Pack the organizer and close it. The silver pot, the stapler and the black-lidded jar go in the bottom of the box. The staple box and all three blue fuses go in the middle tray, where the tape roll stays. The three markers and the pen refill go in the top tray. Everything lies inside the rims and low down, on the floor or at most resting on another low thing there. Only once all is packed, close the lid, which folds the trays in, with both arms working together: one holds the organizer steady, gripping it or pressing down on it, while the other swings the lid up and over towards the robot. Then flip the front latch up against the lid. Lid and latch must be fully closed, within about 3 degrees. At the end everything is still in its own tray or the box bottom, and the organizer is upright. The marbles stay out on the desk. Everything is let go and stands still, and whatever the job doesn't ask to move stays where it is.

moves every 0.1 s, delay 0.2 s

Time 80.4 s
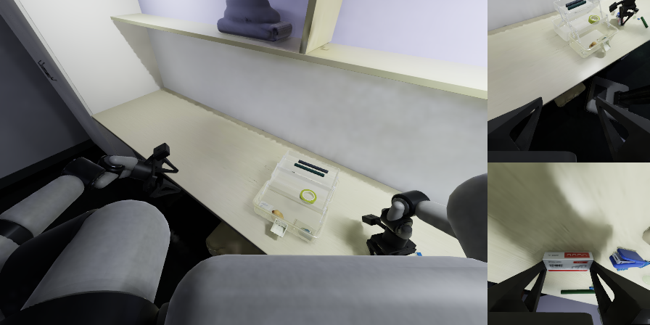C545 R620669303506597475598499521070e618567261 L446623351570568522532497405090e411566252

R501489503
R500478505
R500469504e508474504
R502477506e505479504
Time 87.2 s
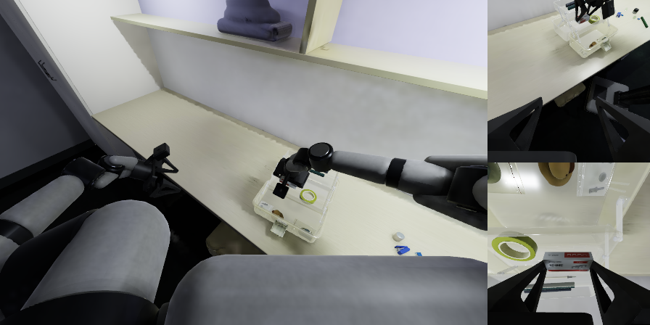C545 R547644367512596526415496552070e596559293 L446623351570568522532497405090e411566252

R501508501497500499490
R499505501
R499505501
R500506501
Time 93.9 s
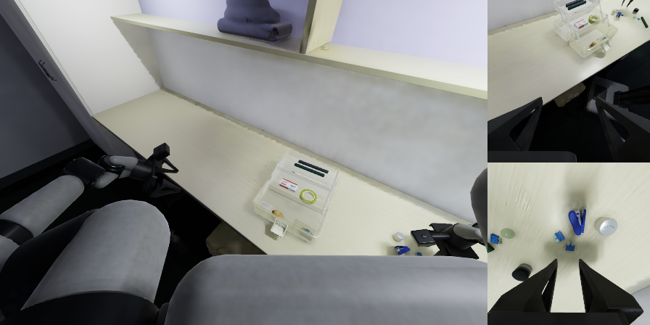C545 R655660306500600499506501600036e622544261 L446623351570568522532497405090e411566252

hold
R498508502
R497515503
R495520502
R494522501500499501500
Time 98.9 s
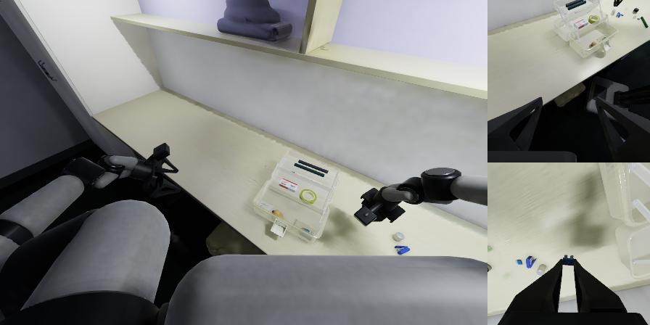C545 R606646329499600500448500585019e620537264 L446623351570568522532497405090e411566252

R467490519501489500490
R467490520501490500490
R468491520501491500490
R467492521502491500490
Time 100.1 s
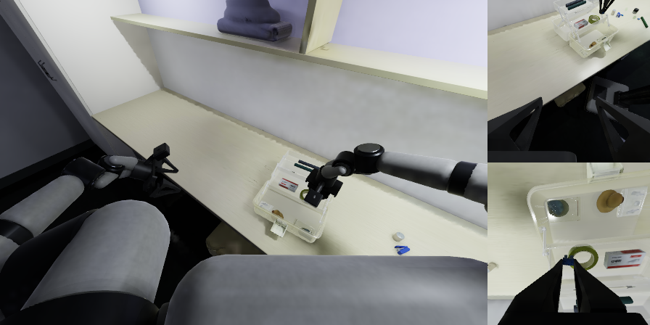C545 R566642346499600498421500562018e611550281 L446623351570568522532497405090e411566252

R483497514501496499490
R486500512501497499490
R488502513501497499490e489512508
R488503513
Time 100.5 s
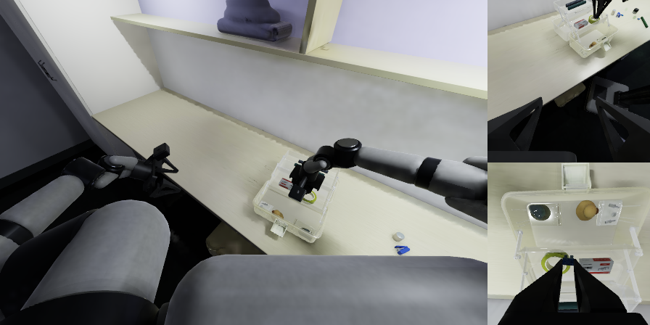C545 R554642352498600499417499555018e605555287 L446623351570568522532497405090e411566252

R490502508
R498508503500499500490
R503511503
R504511503
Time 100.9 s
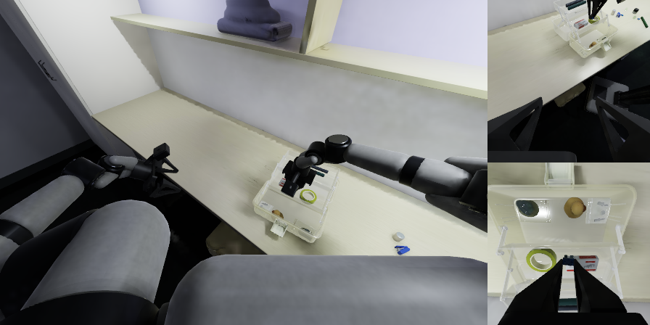C545 R549642356498600500415498553018e601559289 L446623351570568522532497405090e411566252

R501508503
R499507503
R501505503
R502505503
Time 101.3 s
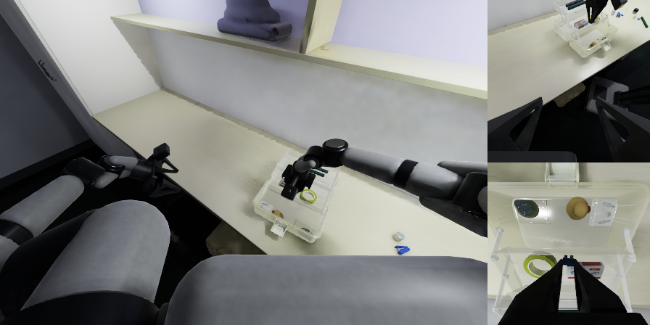C545 R549646356499600499415500553018e600561290 L446623351570568522532497405090e411566252

R503506503
R503506503
R503503502501500500514
R502500503501500500510
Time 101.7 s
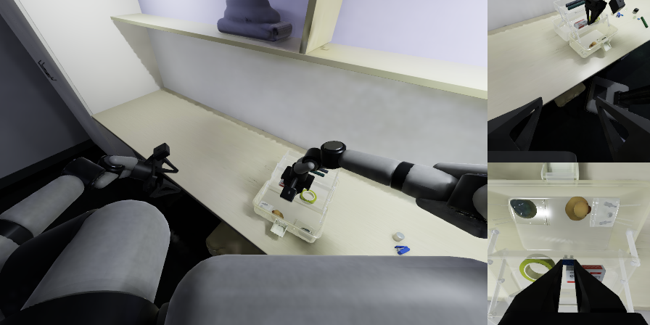C545 R549648356500600499415500553018e599562290 L446623351570568522532497405090e411566252

R502500503501500500508
R502499503
R502499503
R502500502
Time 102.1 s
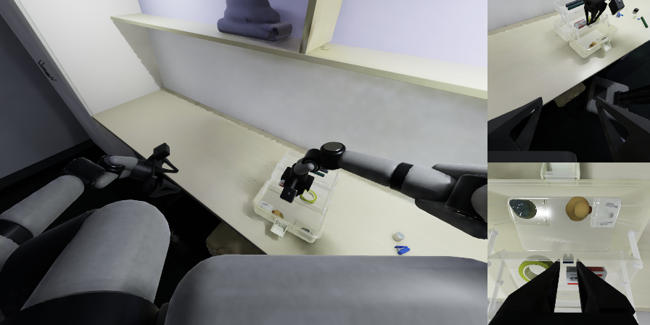C545 R549649356500600499415500553027e599562290 L446623351570568522532497405090e411566252

R503500502
R502499501
hold
hold
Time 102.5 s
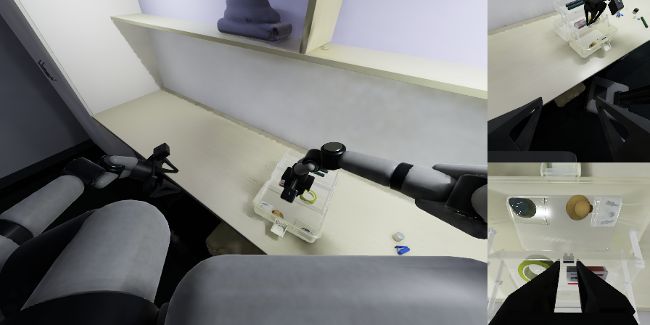C545 R550649356500600500415500553027e599562290 L446623351570568522532497405090e411566252

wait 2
R500494500
R501488500
R501483499507500503500
R503479500514501507500
R517485492512505505500
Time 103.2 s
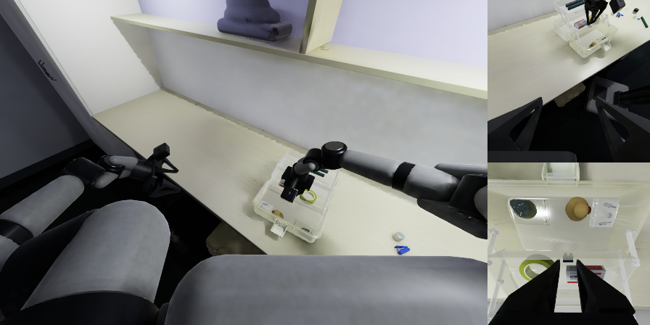C545 R549647356498600502415497553027e601561289 L446623351570568522532497405090e411566252

R532495482506510502500
R536502478502512501500
R535503478500512500500
R532502479499512500500
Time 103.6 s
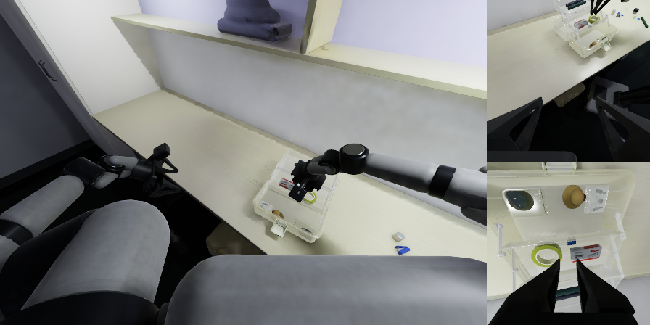C545 R556640355492598519421483558027e610554281 L446623351570568522532497405090e411566252

R531502478499512501500
R532502478500512501510
R533503477499512501510
R532503477499512501506
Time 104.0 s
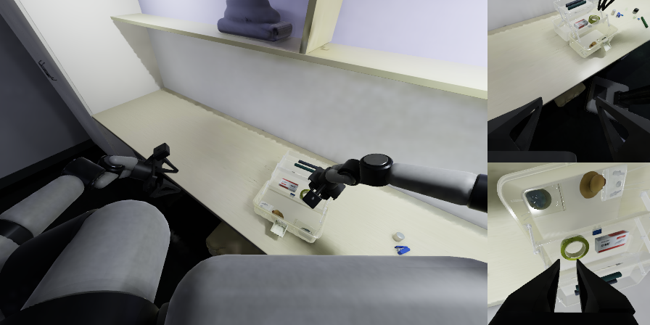C545 R569640348495598521432481571029e616548272 L446623351570568522532497405090e411566252

R532502479499513501500
R531503478499514502500
R531503478499515502500
R531505477498516502500
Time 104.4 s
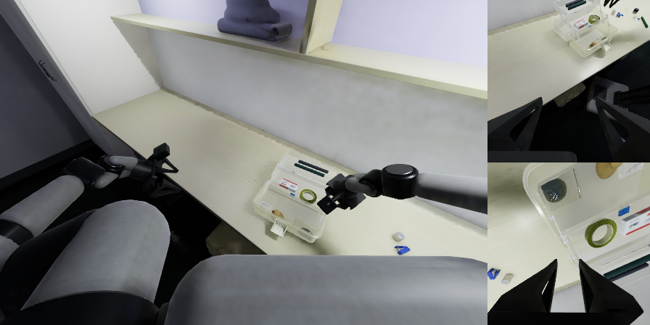C545 R582640341496597523446479581036e620541265 L446623351570568522532497405090e411566252

R531505478497516503500
R530506479496518503500
R531507479496519503500
R531508479496519503500
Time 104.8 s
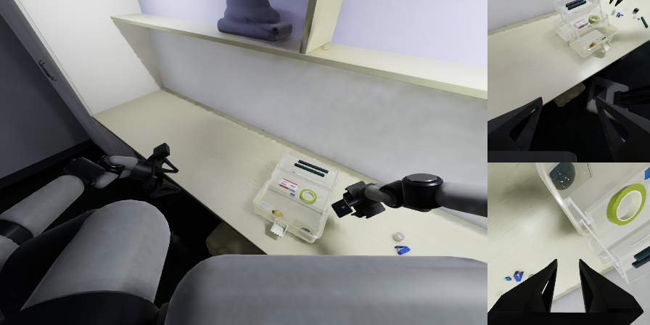C545 R593641334497598522466478592036e621535260 L446623351570568522532497405090e411566252

R532509479496520502500
R530508480495520502500
R529509480495520502500
R530508481496520502500
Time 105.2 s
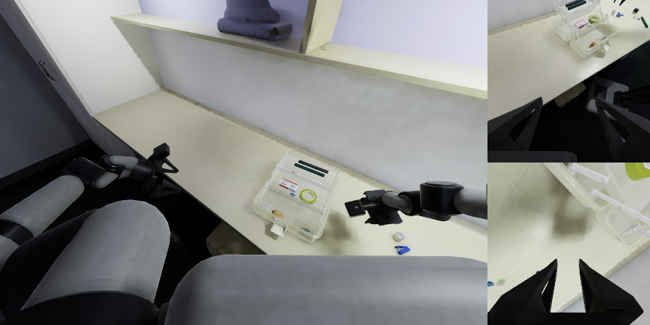C545 R604643328497598519493481598036e622532258 L446623351570568522532497405090e411566252

R530508481496520502500
R529508481496520501500
R529508482496519501500
R528507482496519502500
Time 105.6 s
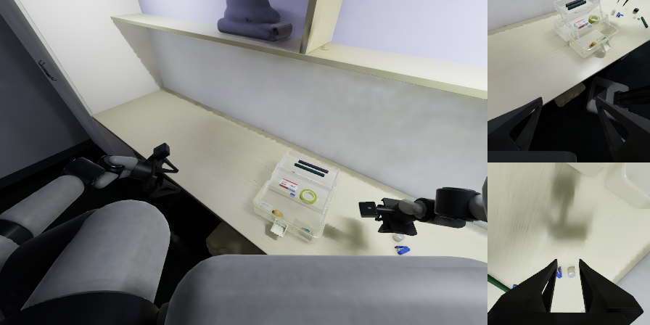C545 R615647321498599514521487597036e622531257 L446623351570568522532497405090e411566252

R530507482496520501500
R530506483496520500500
R529506483496520501500
R528507482496520501500
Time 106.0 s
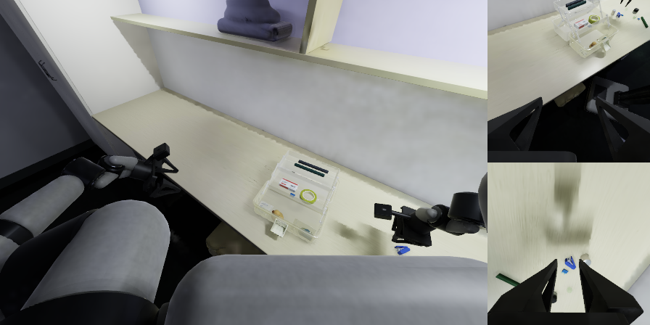C545 R626650314498600510547492588036e622531256 L446623351570568522532497405090e411566252

R529506482496520500500
R528507483496520500500
R526506485497518500500
R516505489498511500500
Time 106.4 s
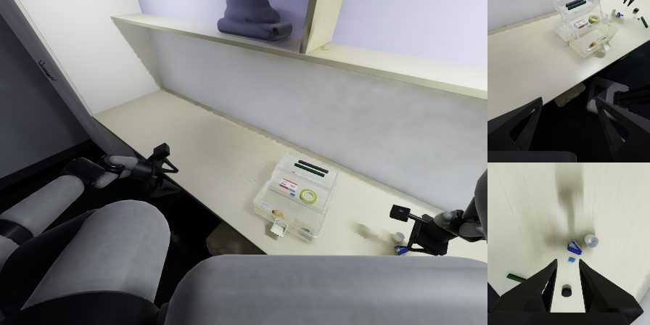C545 R637652308499600505570497571036e622532256 L446623351570568522532497405090e411566252

R510507491498509501500
R510509492498510501500
R512510491498509500500
R507508492498507500500
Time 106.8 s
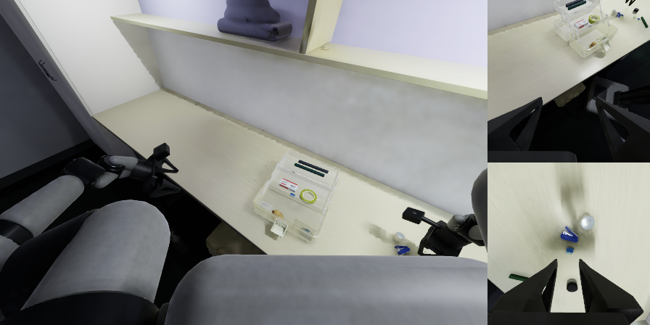C545 R644654305500600503581498558036e623534257 L446623351570568522532497405090e411566252

R502508496499504501500
R500508499
R499509498
R498509498
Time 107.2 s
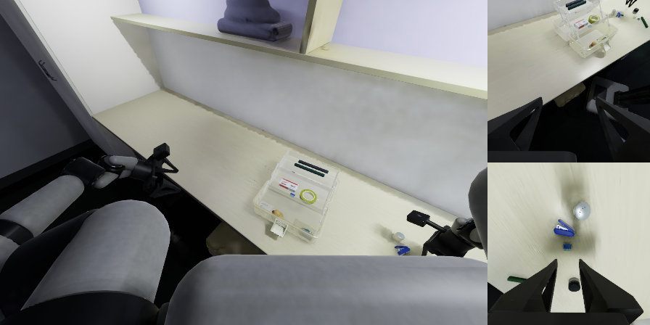C545 R647657303501600501585499552036e623537258 L446623351570568522532497405090e411566252

R499509498
R500508499
R500505499
R499502499
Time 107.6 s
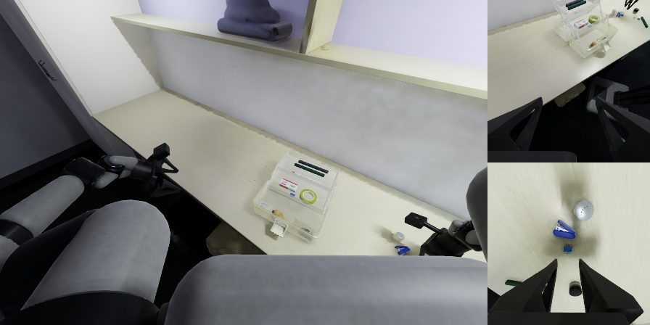C545 R647660302500600501586500551036e623539258 L446623351570568522532497405090e411566252

hold
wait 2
R500508499500503500507
R500515499499506500507
R498520498499506500500
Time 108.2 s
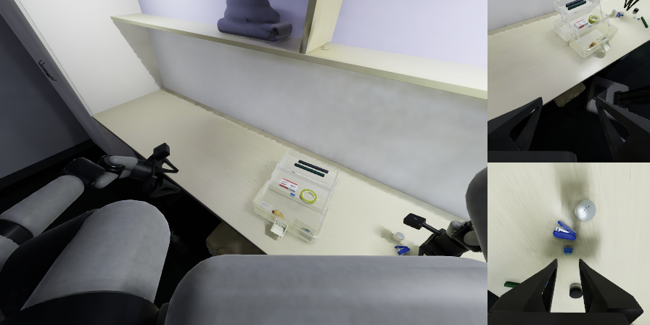C545 R648661303500600501586499551039e622542259 L446623351570568522532497405090e411566252

R495522498499505501500
R497517498
R498511498
R499506499
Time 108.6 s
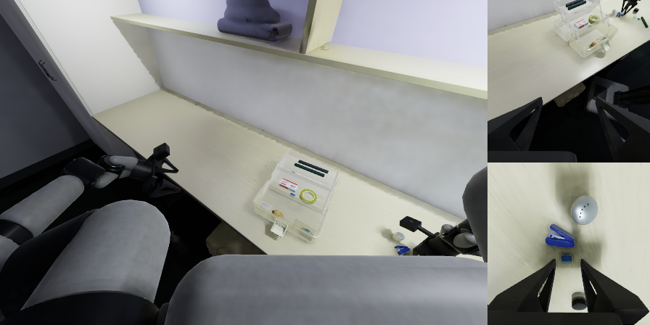C545 R647668303500600501589499546042e622547260 L446623351570568522532497405090e411566252

R500504499
R500502498500500500467
R499501498500500500467
R499500498500500500479
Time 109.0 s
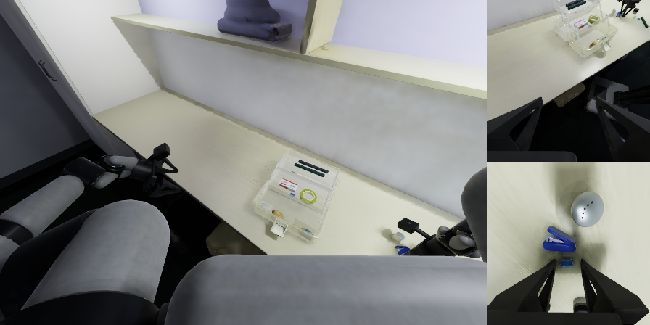C545 R647670303500600501590499545036e621549261 L446623351570568522532497405090e411566252

R497500498500500500493
R498500499500500500493
R497500500500500501493
R496494498
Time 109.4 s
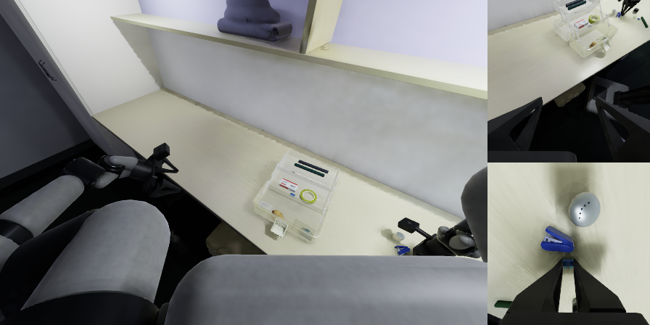C545 R648670303501600502589498545017e622549260 L446623351570568522532497405090e411566252

R496489497
R498477497
R501467500
R504475504
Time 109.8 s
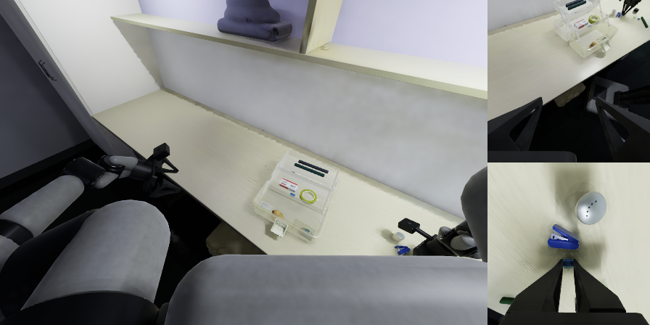C545 R646668302500600501589500545017e622546260 L446623351570568522532497405090e411566252

R505489503
hold
R498501497
R498501497
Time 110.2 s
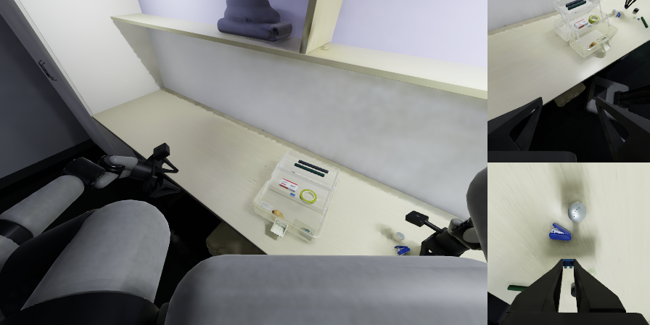C545 R648660304501600503589498545017e623540258 L446623351570568522532497405090e411566252

R498501498
R498500499
hold
hold
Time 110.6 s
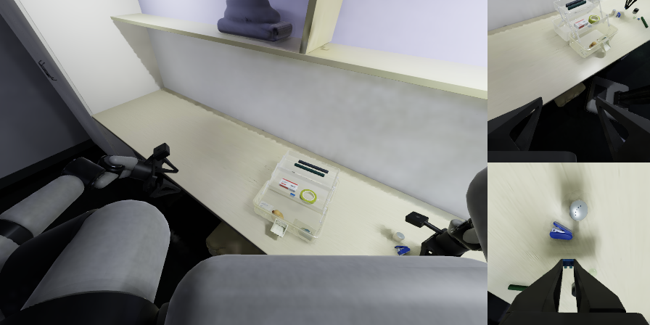C545 R647660303501600502589498545017e623540258 L446623351570568522532497405090e411566252

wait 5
R490496506501492500490
R479492512502484500490
R473490516503480500490
R476486521505480499490
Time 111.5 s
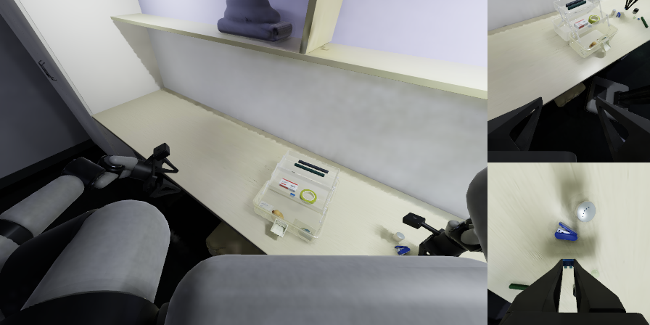C545 R642660303500600501584499554017e623539258 L446623351570568522532497405090e411566252

R478486519504480499490
R477488517504480499490
R475488517504480499490
R475488517503481499490
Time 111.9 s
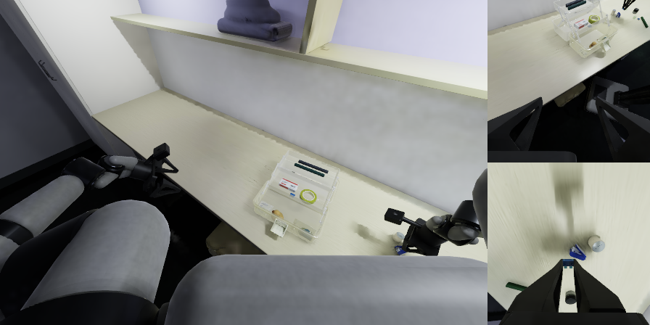C545 R633657309500600506568495573017e622536258 L446623351570568522532497405090e411566252

R475488517503481499490
R474488518504480498490
R472488517504480498490
R473489516503480499490
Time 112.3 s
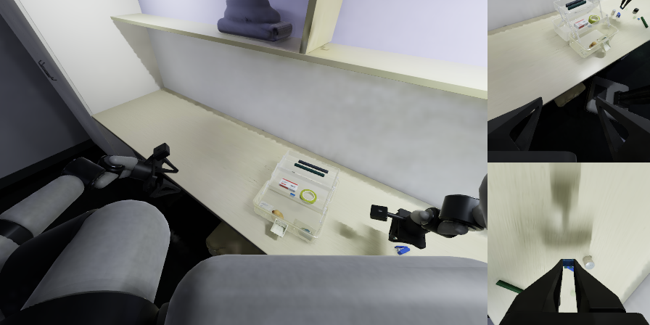C545 R622652316500599511546491588017e622534258 L446623351570568522532497405090e411566252

R473489518503480499490
R473489518504480498490
R471489517504480498490
R471489516503480498490
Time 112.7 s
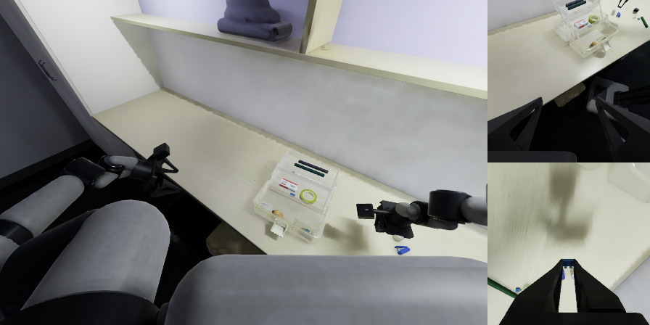C545 R612648322500599515519485597017e622533258 L446623351570568522532497405090e411566252

R471489517503480497490
R470489518503480497490
R468491518503481498490
R468491519503481497490
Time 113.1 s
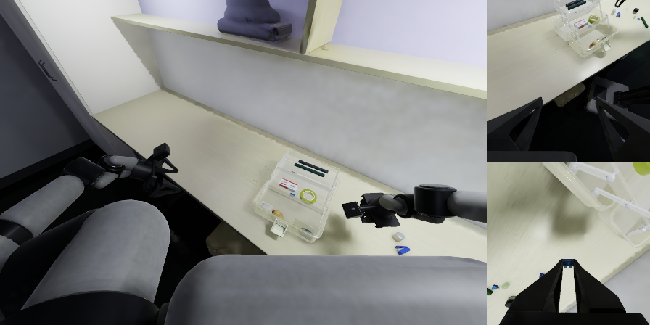C545 R601645328499598519491481598017e621534259 L446623351570568522532497405090e411566252

R467493518502482497490
R466493519501482498490
R466495519501483498490
R468496520501485498490e496518512
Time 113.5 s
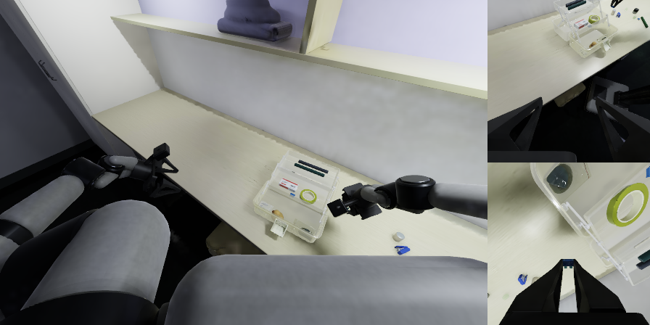C545 R586642335497598521463480590017e620538264 L446623351570568522532497405090e411566252

R470498520500486498490e495520513
R471498520500487498490
R468501516499487499490
R471501519499488499490
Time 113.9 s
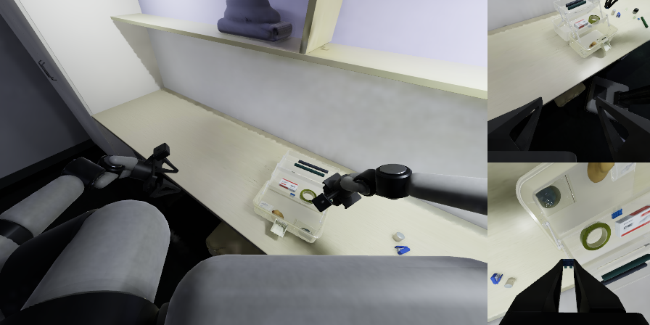C545 R575640343495598521446480582017e618544268 L446623351570568522532497405090e411566252

R471500520499488498490
R471496524501487498490
R470496523501487499490
R471498521500488499490
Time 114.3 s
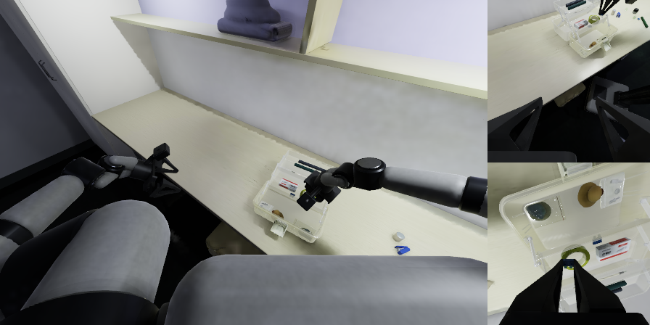C545 R562642347493598517432483572017e614551275 L446623351570568522532497405090e411566252

R473499520500489498490
R476498518500490498490
R481498515500492499490
R488502512497494497490
